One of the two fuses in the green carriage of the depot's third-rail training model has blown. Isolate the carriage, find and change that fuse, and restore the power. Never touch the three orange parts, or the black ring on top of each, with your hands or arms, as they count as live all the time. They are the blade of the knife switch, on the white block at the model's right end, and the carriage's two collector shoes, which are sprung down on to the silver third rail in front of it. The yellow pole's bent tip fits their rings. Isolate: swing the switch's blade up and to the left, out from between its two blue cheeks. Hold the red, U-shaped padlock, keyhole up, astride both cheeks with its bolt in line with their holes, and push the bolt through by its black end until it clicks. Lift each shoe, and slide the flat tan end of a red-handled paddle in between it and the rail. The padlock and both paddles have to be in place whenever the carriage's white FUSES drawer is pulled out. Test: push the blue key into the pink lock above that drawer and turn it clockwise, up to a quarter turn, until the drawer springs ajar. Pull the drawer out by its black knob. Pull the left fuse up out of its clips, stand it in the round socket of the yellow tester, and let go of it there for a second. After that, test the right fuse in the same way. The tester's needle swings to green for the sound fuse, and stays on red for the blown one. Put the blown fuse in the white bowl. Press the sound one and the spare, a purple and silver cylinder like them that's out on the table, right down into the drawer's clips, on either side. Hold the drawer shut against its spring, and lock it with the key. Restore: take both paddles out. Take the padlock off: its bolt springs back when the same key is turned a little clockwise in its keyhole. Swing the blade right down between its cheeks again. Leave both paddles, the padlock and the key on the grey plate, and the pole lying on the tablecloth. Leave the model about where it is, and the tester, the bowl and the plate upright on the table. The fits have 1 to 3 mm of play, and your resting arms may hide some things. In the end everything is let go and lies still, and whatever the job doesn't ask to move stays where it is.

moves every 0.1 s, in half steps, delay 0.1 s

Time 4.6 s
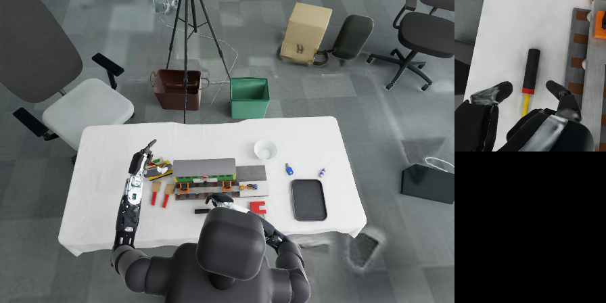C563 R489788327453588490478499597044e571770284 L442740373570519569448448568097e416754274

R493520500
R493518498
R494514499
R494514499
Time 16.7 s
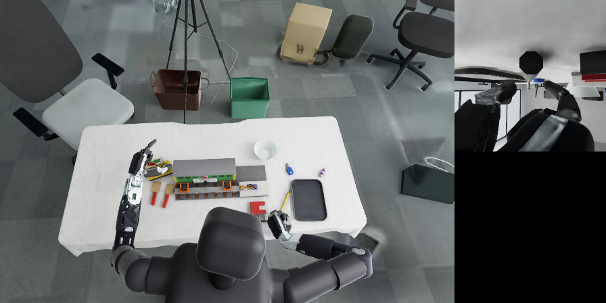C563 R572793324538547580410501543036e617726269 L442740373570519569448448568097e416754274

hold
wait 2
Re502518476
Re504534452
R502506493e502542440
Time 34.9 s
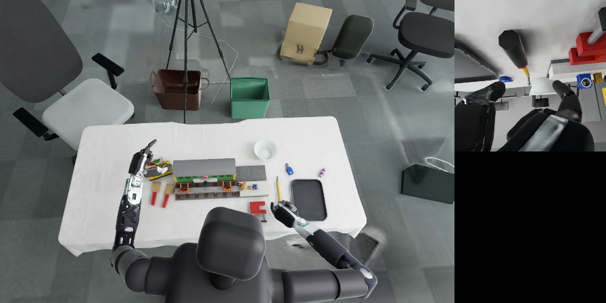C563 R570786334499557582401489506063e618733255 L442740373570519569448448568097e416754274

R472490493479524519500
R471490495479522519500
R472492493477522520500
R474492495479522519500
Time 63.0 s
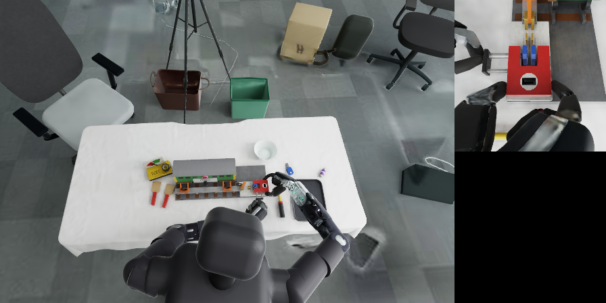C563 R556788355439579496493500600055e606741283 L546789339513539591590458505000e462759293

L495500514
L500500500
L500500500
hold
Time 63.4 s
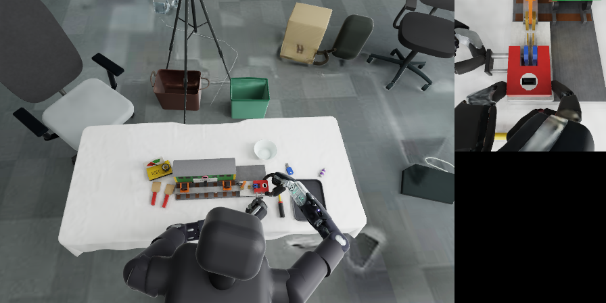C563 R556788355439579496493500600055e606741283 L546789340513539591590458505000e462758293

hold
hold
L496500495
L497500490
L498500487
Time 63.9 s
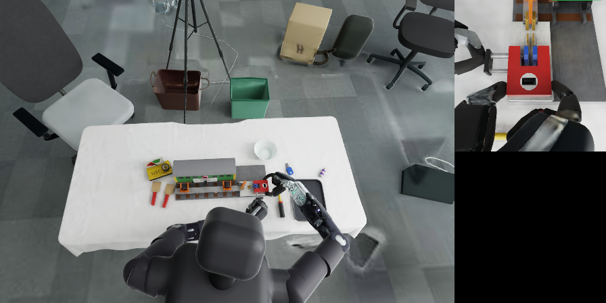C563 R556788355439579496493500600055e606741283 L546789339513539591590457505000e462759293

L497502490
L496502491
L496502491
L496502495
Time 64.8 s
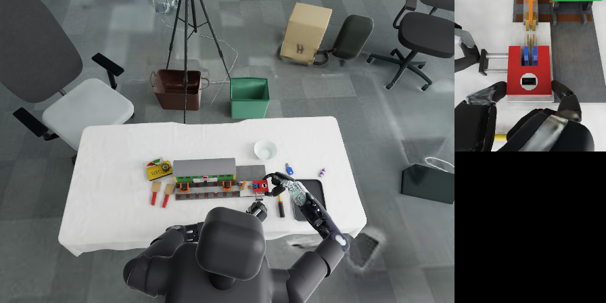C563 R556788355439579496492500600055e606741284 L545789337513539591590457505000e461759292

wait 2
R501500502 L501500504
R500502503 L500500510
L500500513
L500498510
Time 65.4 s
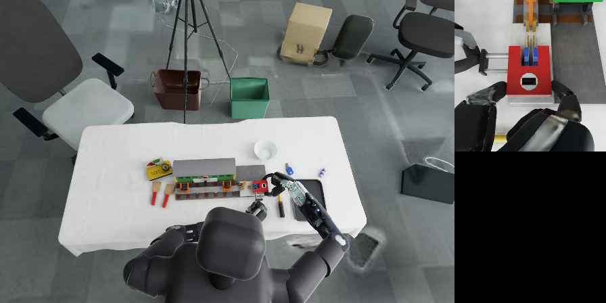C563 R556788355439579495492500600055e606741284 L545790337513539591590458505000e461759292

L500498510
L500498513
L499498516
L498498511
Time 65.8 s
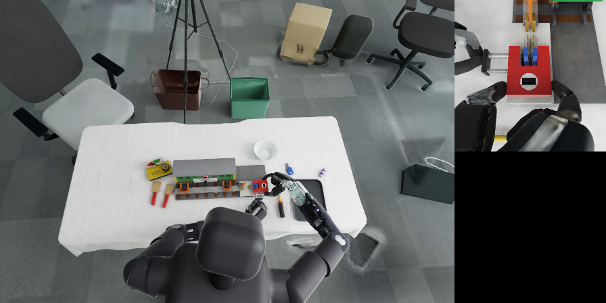C563 R556788355439579496493500600055e606741284 L545790339513539591590458505000e462759293

L498498511
L500498513
L499498516
L500498513
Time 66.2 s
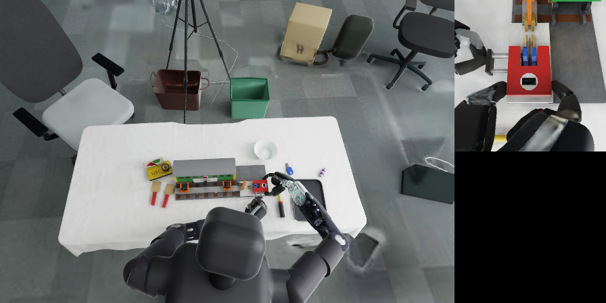C563 R556788356439579496493500600055e606741284 L545789341513539591590458505000e462758294

L500498513
L498498514
L498498514
L498498514
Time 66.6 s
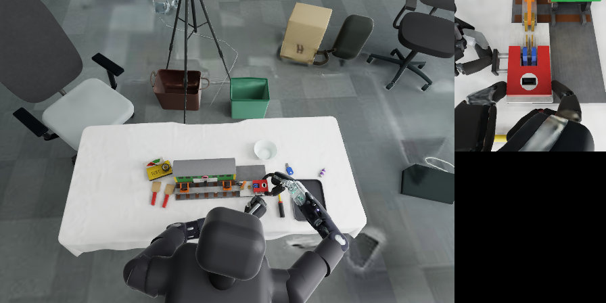C563 R556788356439579496493500600055e606741284 L545789343513539591590458505000e462758294

L499498516
L499498516
L499498516
L498498511
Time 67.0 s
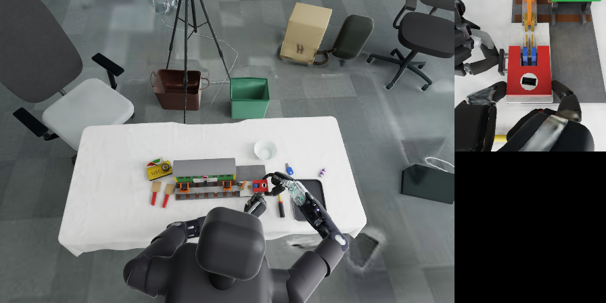C563 R556788356439579496493500600055e606741284 L545789345513539591591458505000e463757295

L498498511
L500498513
L500498510
L499498506
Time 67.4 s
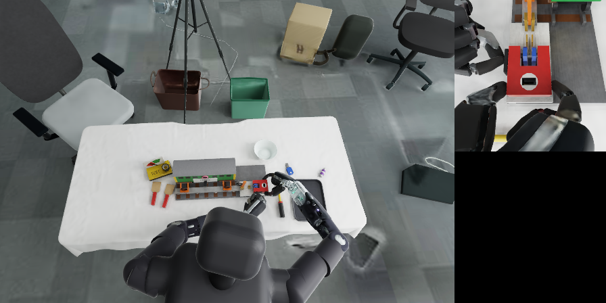C563 R556788356439579496493499600055e606741284 L545790347513539591591458505000e463757296

L499498506
L499498506
L499498506
L501498504
L501498504
L499498506
R500500500500502500527 L486490478500502500500
R500500500500502500527 L474482452
R500500500500500500521 L476490458
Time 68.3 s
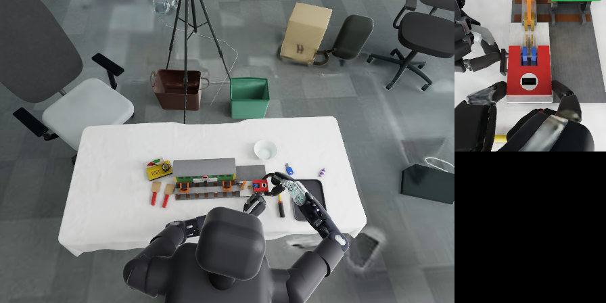C563 R556788356439579496493499600061e606741284 L543788344514538591591458504000e460757295

R501498502500500500506 L461490479498502504536
L442484489498504507536
L431484492498504507523
R518492501500494500500 L429486496496504508506
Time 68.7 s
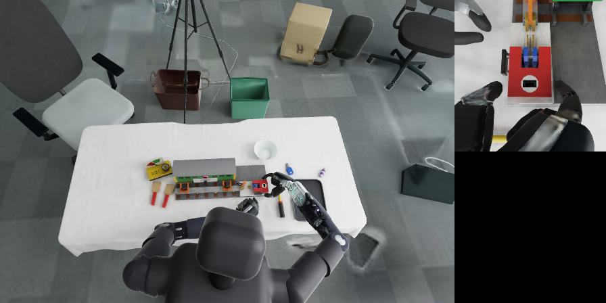C563 R556788355439579496493500600068e606741284 L532784338515540590592461502027e447758294

R535484503500488500500 L427486500496504508500
R546480505500488500500 L427486503497504510500
R529486505500494500500 L455492504499502506500
R525490503506492498473 L454494502499502506500
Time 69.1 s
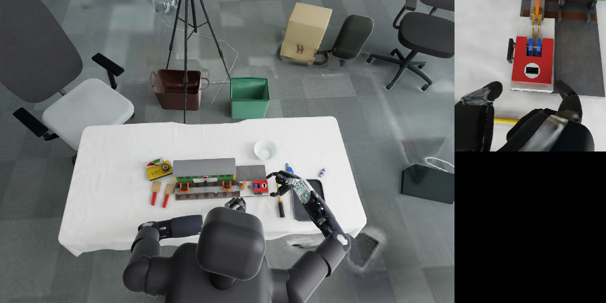C563 R562785356439579491485500599068e607739284 L519782338515543589594467500028e434755294

R524490499512484496473 L440492500498506507500
R533490500514482495490 L425492504496506508500
R521494501508488497500 L451494505496502505500
R513500500509492496500 L452498503498502507500
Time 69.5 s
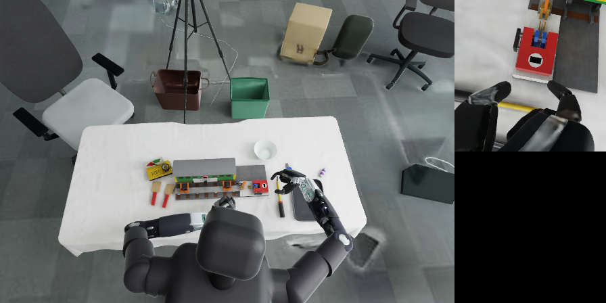C563 R567783356442581490474493596047e608737284 L508780338516546588596472497028e423750292

R509502496516486495500 L440496500498504507500e448476481
R511500494518484494500 L424496502497504510500e440468478
R508500497510492497500 L451500502498502507500
R505500496510490497500 L451500502499502506500
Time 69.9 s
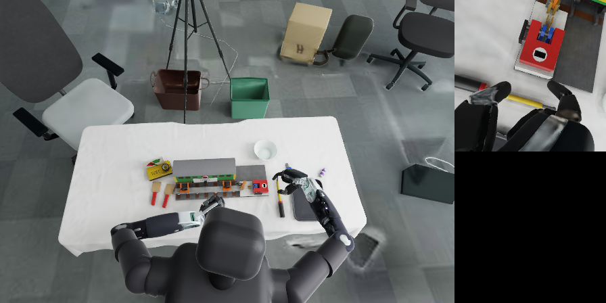C563 R569783355445583494466484592047e608736283 L496780338516548586597477495028e413745289

R506502495516486495500 L440500500498504507500
R506502495518486494500 L424502502497504510500
R504502495510490497500 L452500503499502506500
R504502495510490497500 L452502503499502506500
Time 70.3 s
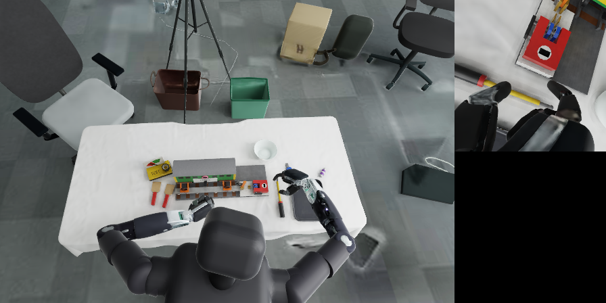C563 R570784355448585498457476587047e609736283 L486780338517550585598481492028e406739287

R506504495516488495500 L438502502496506505500
R508502494518486494500 L424504502497504510500
R505502496512490496500 L451502502498502507500
R505502496512490496500 L453504501498502507500
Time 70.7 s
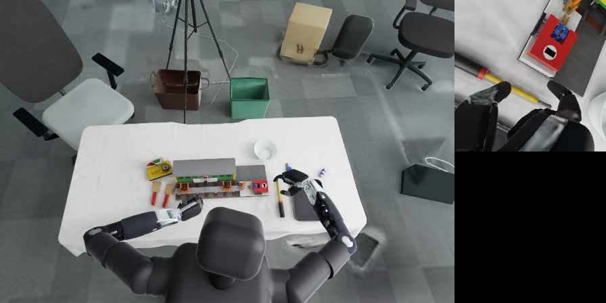C563 R571784354451587503449468580047e610736282 L474781338517552583598486489028e400731283

R505502494516486495500 L438506502498504507500
R507502492518486494500 L425510504497504510500
R504502495510492497500 L451508505498502507500
R504502495512492496500 L451508502499502506500
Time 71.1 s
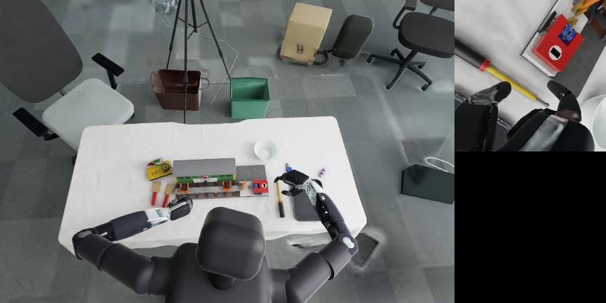C563 R572784353453588509441461571047e610735281 L462783338517555582599491486028e395723280

R505504494518488494500 L440510500498504507500
R505504494518486494500 L425514504497504510500
R504502495510490497500 L452508503
R504502495512492496500 L452510503498502507500
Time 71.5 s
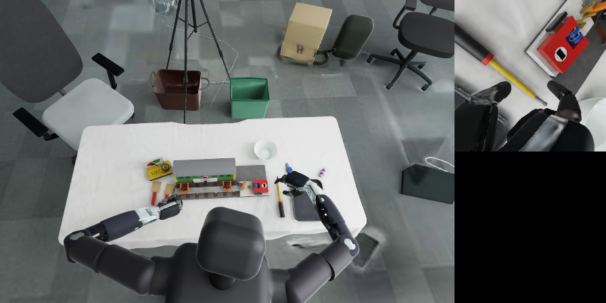C563 R573785353455588515434456561047e611735279 L450785338517557580598495483028e392717277

R505502494518490494500 L441514502498504507500
R506502491520488493500 L427516503497502510500
R504502495512492496500 L453512501498502507500
R505504494516490495500 L483504500
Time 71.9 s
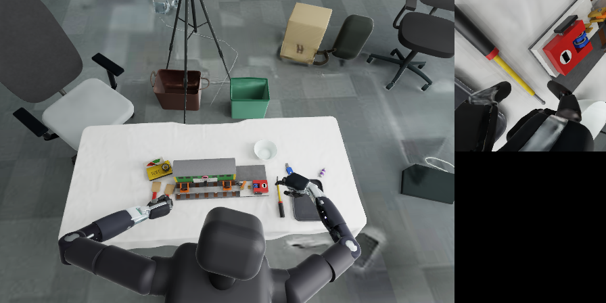C563 R574785352458588523428452551047e612734277 L439788338516560579598500480028e391714276

R507506490528486491500
R509506486532486489500
R509506486532486489500
R508506487533486487500
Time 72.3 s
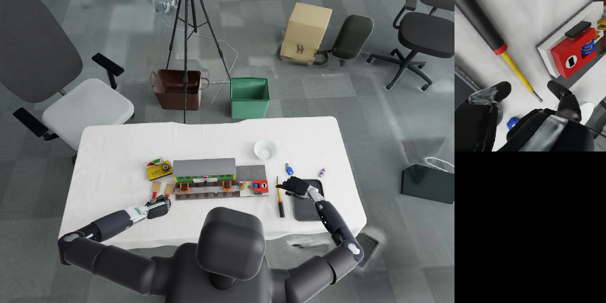C563 R575786350461583539420448531047e614733274 L439788338516560579598500480028e391713276

R506508485533488487500
R506508481532490486500
R507508480531492484500
R503506478531492481500
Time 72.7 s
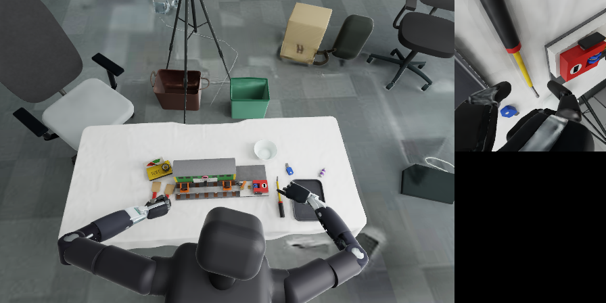C563 R576787348465576554414451514047e616732271 L439788338516560579598500480028e391713276

R502504476530494480500
R499504473529494478500
R499504473526496475500
R497504472525498473500
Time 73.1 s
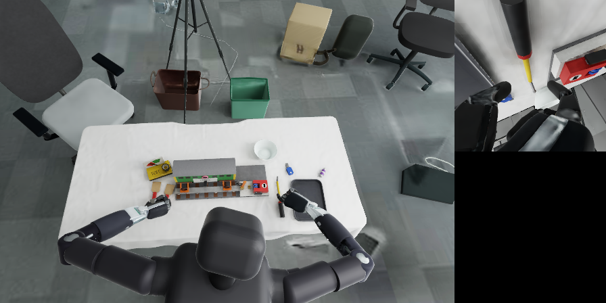C563 R577787343476566571406467499047e618728266 L439788338516560579598500480028e391713276

R495502471525498473500
R495502471522498476500
R496500475519500478500
R497500480514500482500
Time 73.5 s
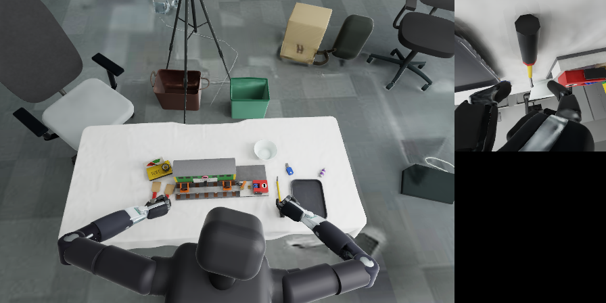C563 R576787338486557581402483495047e619725263 L439788338516560579598500480028e391713276

R497500490507500492500
R498500491505500494500
R497500490509500488500
R498500487509500488500
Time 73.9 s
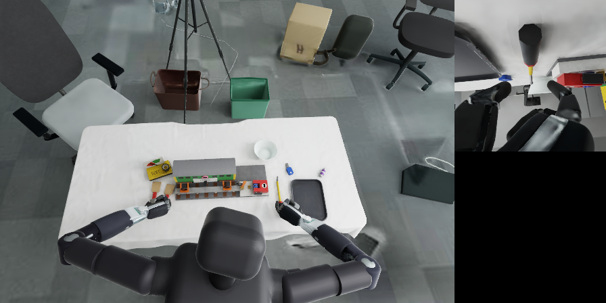C563 R575787335491551585400493494047e619723262 L439788338516560579598500480028e391713276

R498500487510502490500
R498500487509502488500
R496500491504500492500
R498500497
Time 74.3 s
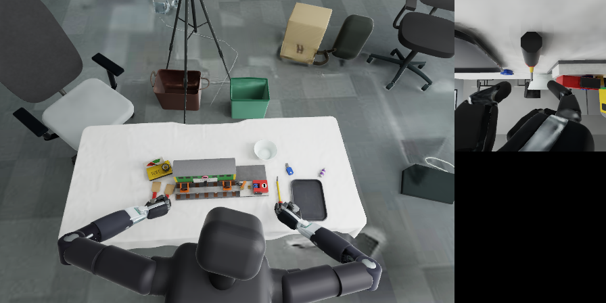C563 R575787333496547588400501495047e620723261 L439788338516560579598500480028e391713276

hold
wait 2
Re499520478
Re499544458
R501504494e493554450
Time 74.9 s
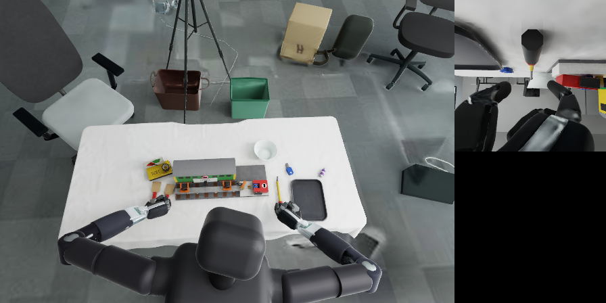C563 R575787334496546589400502494047e619725259 L439788338516560579598500480028e391713276

R502504493e489556448
R500510490e483562448
R503514488e478568444
R509514486e470570440
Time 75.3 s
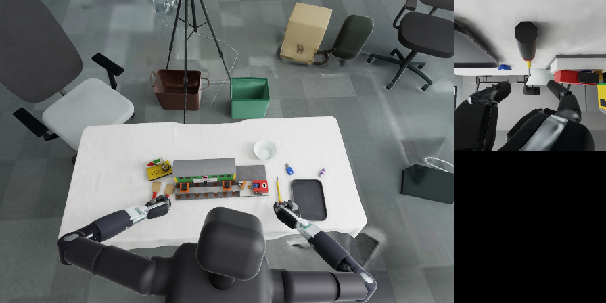C563 R573786334494546589400500493047e618735251 L439788338516560579598500480028e391713276

R514508489
R517506492
R515504496
R510502497
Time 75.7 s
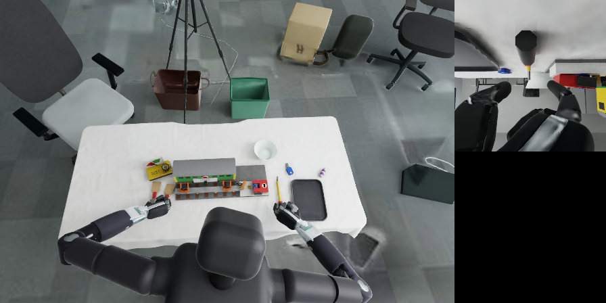C563 R574787333495547588400501494047e616740247 L439788338516560579598500480028e391713276

R507500500
R506498501
R504498502
hold
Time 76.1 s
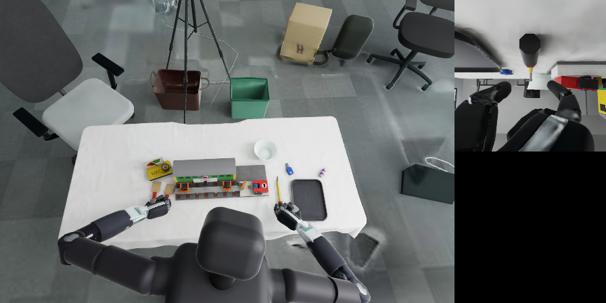C563 R575787333496547588400501494047e615742245 L439788338516560579598500480028e391713276

hold
hold
hold
R501520504
R500540507
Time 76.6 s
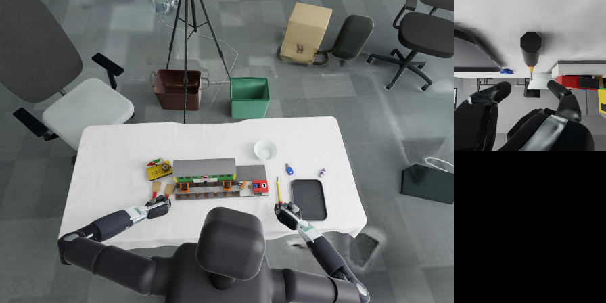C563 R575788333496547588400501494047e614743245 L439788338516560579598500480028e391713276

R500538507
R501528504
R500524503
R500524500
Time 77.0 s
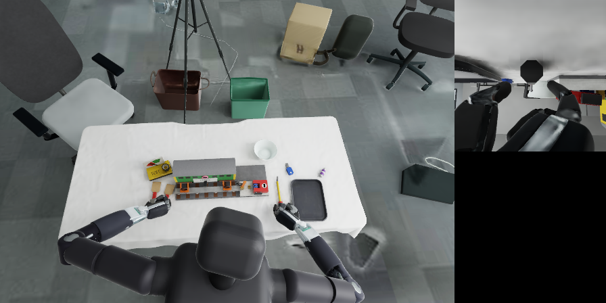C563 R575795334496547588400501494047e612747246 L439788338516560579598500480028e391713276

R501514502501500502460
R501506502500500500460
R501500502500500500484
R500500500500500500486
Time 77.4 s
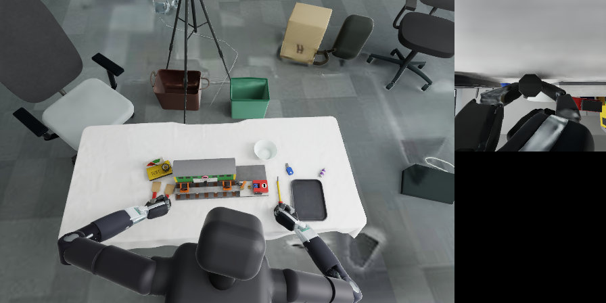C563 R575797334495547588400501494019e612748246 L439788338516560579598500480028e391713276

R500500500500500500486
R501500502500500500486
R500478500
R500456500
R500444500
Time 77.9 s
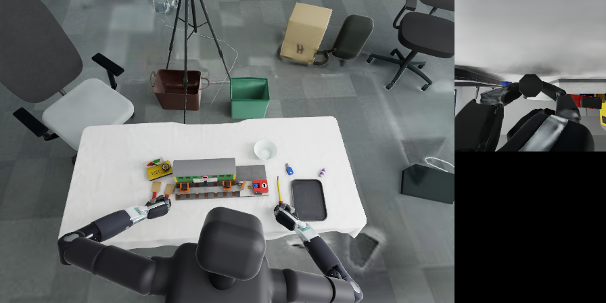C563 R575794334495547588400501494019e612747246 L439788338516560579598500480029e391713276

R500444500
R500468500
R500490500
hold
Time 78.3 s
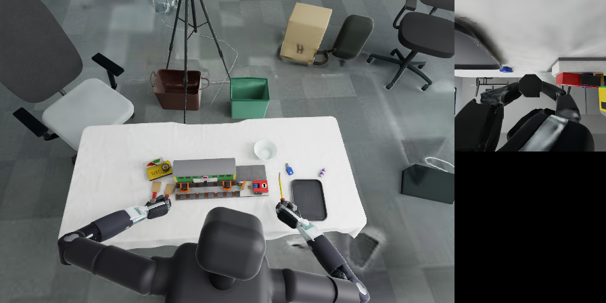C563 R575786334495547588400501494019e615742246 L439788338516560579598500480029e391714276

hold
L500504500
L500510500
L500512500
L502510499
L500510500
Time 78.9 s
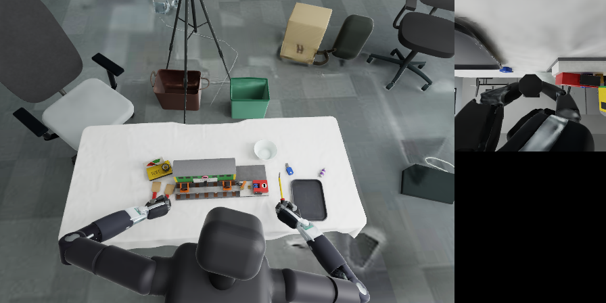C563 R575786334495547588400501494019e615742246 L439789338516560579598500480029e391714276

L500512500
L502512499
L503508500
L503508500
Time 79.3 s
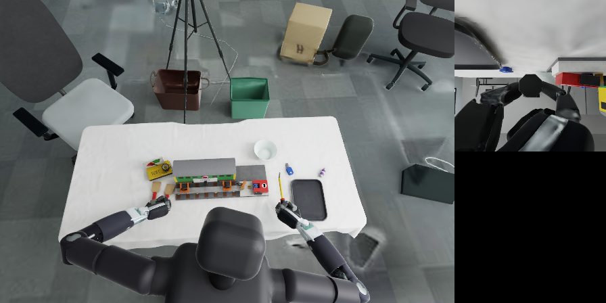C563 R575786334495547588400501494019e615742246 L439791338516560579598500480029e392716276

L502510499
L502512499
L501510502
L503510500
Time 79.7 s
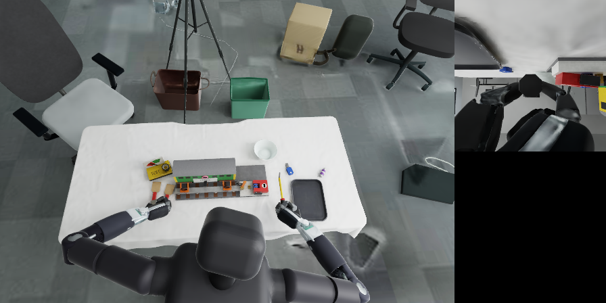C563 R575786334495547588400501494019e615742246 L439793338516560579598500480029e392717276

L503510500
L503512500
L501508502
L503506500
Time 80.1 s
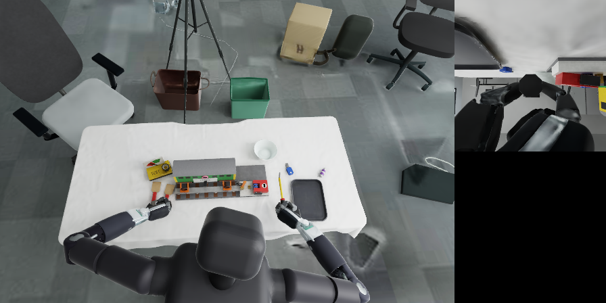C563 R575786334495547588400501494019e615742246 L439795338516560578598500480029e392719276

L503506500
L503506500
L501506502
L501506502
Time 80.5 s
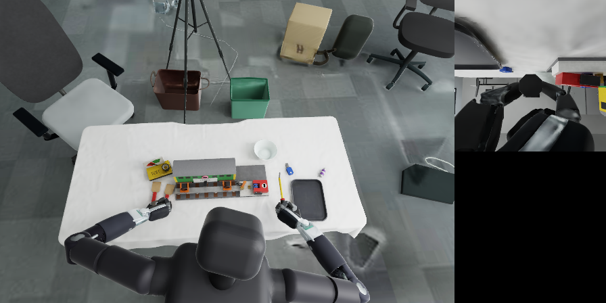C563 R575786334495547588400501494019e615742246 L439796338516560578598500480029e393720277

L503506500
L500500500
hold
L500498500
hold
L503500500500500500496
L507500500502498499500
